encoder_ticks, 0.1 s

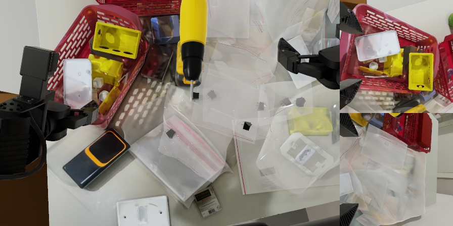R joints 1 -18 -10 -143 -48 82 -23, 475 -233 206, 80 11 -59, 14 -99 0, 108. L joints -23 69 -33 -126 97 53 38, 418 236 131, 51 -20 -84, -37 -93 -1, 81. Camera 147 73 846, 30 -4 -95, -12 -99 0
2059,1849,1930,426,1502,2982,1781,108,1790,2834,1673,617,3149,2647,2484,81

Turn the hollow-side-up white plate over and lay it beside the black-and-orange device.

2059,1849,1930,426,1502,2982,1781,108,1700,2726,1662,782,3273,2719,2586,80
